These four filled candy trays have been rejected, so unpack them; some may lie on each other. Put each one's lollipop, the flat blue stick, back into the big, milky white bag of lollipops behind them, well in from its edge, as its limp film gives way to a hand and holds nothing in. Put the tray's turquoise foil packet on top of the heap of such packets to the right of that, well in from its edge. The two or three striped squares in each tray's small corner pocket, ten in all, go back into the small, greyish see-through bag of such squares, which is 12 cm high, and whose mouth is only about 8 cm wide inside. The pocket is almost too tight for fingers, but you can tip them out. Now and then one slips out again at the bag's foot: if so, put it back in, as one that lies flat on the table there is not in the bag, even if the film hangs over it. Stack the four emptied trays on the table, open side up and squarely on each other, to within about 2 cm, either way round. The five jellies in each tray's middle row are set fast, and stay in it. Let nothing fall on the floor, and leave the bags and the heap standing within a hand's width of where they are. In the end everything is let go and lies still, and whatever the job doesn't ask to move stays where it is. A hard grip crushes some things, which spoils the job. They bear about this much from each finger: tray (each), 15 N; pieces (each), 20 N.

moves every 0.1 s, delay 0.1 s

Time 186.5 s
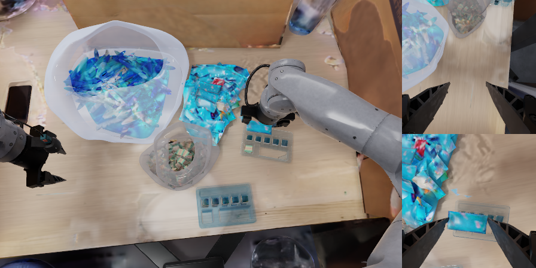C566 R544695344499599513599502490072e593607278 L414675305523597504518500402070e392554252

R492497513503497500500
R491497513504497500500
R490498513504498500500
R492498511503498500500
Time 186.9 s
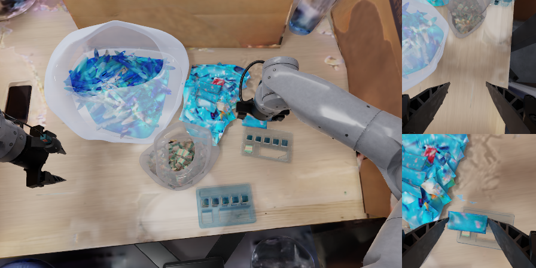C566 R541695348499599517600502494072e591608280 L414675305523597504518500402070e392554252

R492498512503498500500
R492498513503498500500
R490498513503498500500
R490498514504497500500
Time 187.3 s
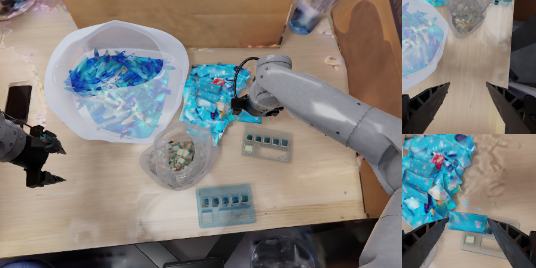C566 R537695353498598521600502497072e588609282 L414675305523597504518500402070e392554252

R492497512503498500500
R493498511503498500500
R492498512504497500500
R491498512503498500500
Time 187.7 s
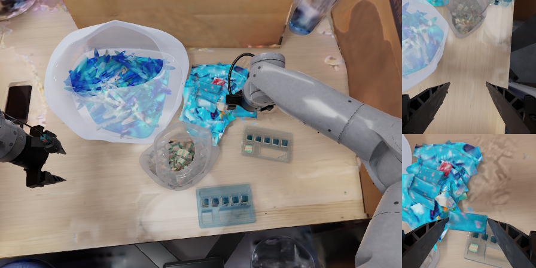C566 R534695357497597525600503501072e585610284 L414675305523597504518500402070e392554252

R491498512503498500500
R492498511503498500500
R492499511503498500500
R492499512503497500500
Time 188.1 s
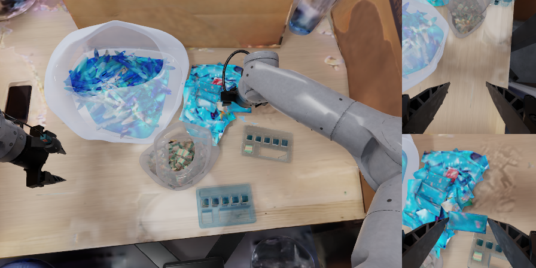C566 R530695361496596529600503504072e582610286 L414675305523597504518500402070e392554252

R491498512503497500500
R491498513504498499500
R492498511503498499500
R491498511503498500500
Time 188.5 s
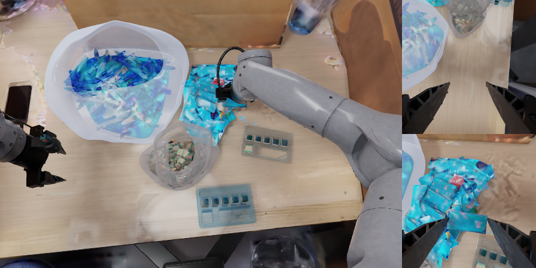C566 R527695366496594533600502508072e579611288 L414675305523597504518500402070e392554252

R492498513503498500500
R491498512503498500500
R491498513504497500500
R492498511503498500500
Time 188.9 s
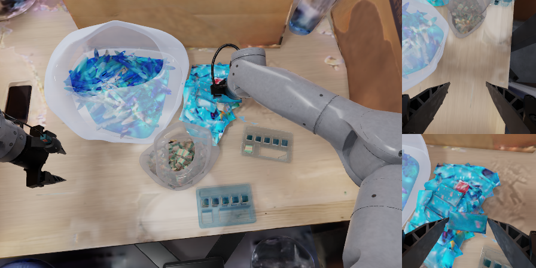C566 R523695370494593536599502511072e575611290 L414675305523597504518500402070e392554252

R493500511503499500500
R492500512503498500500
R492501512503498500500
R492501512503498500500
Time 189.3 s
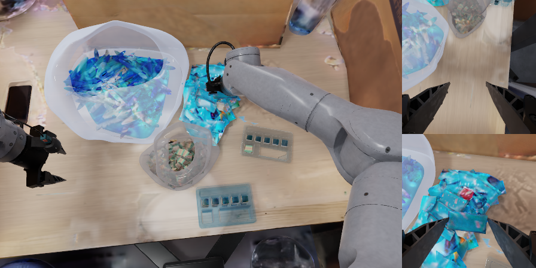C566 R519695375493591540599502514072e572612291 L414675305523597504518500402070e392554252

R492501510502498500500
R494501509502499499500
R495501509502499499500
R494502508
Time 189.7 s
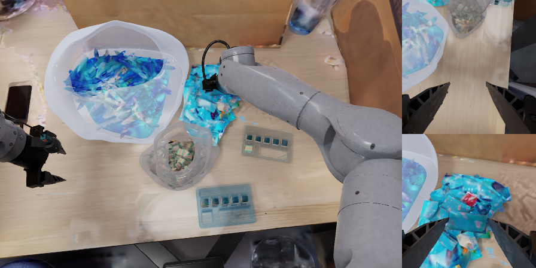C566 R516697378492590542599501517072e568613293 L414675305523597504518500402070e392554252

R496501508502499500500
R496501507
R497502506
R497501505501499500500
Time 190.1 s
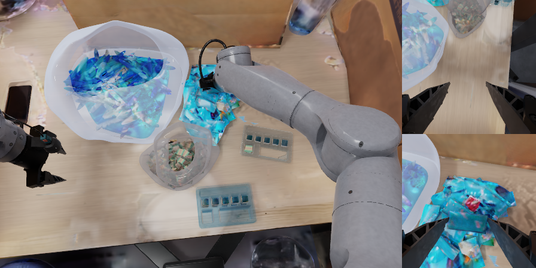C566 R514698381491590543598501518072e565613294 L414675305523597504518500402070e392554252

R497501505
R499501505
R498501504501500500500
R499501503
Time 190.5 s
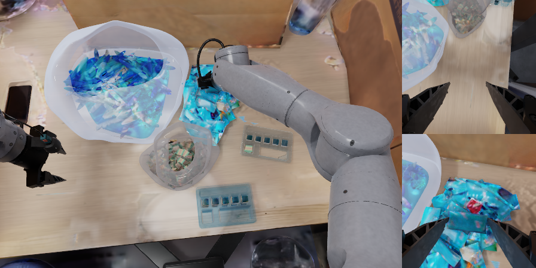C566 R513698382491589544598501519072e563614294 L414675305523597504518500402070e392554252

R499502503
R500502503501500499500
R499501503
R499501503
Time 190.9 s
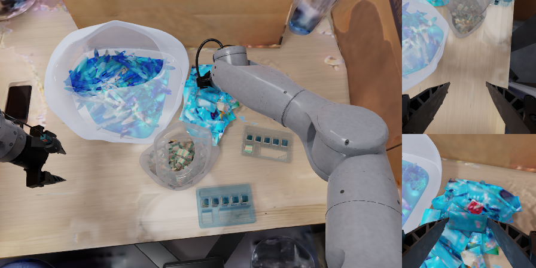C566 R512699383491589545598500519072e561614294 L414675305523597504518500402070e392554252

R499501503501499500500
R499501503
R500502503
R500502503
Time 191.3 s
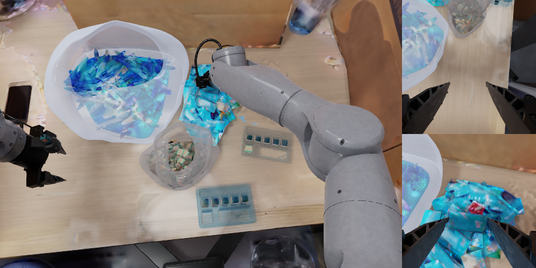C566 R511700384490589545598500520072e560614295 L414675305523597504518500402070e392554252

R500502502
R499501503
R500501502
R500500501501500500514
